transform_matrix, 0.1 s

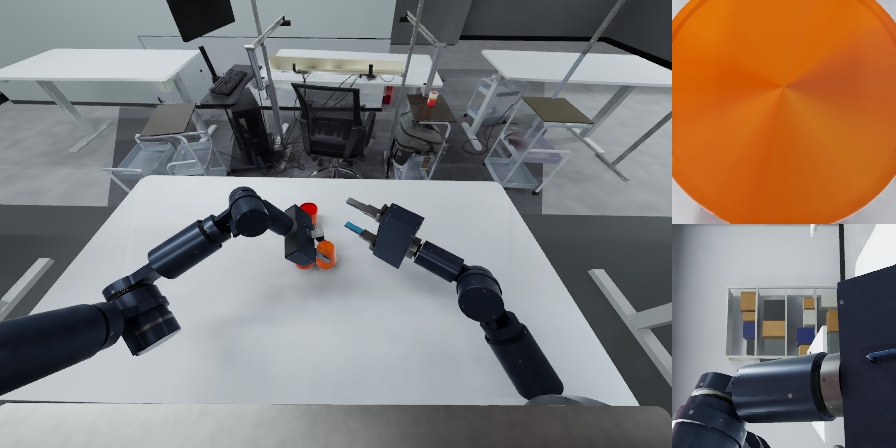R 524 -39 242, 57 82 1, 1 0 -100, 83. L 531 30 59, 8 -57 -82, -99 -15 0, 57. Base. Head 0 52. Camera 153 0 675, 62 0 -79, 0 -100 1
right matrix: 0.819 0.008 0.574 0.524 -0.574 0.003 0.819 -0.039 0.005 -1.000 0.008 0.242; gripper: 0.083
left matrix: 0.123 -0.989 0.082 0.531 -0.811 -0.148 -0.566 0.030 0.572 0.003 -0.820 0.059; gripper: 0.057
base: 0.000 0.000 0.000
head: 0.000 0.907

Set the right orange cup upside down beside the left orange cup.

right matrix: 0.819 0.010 0.573 0.524 -0.573 0.005 0.819 -0.039 0.005 -1.000 0.010 0.242; gripper: 0.081
left matrix: 0.124 -0.989 0.082 0.531 -0.811 -0.148 -0.566 0.030 0.572 0.004 -0.821 0.059; gripper: 0.023
head: 0.000 0.905
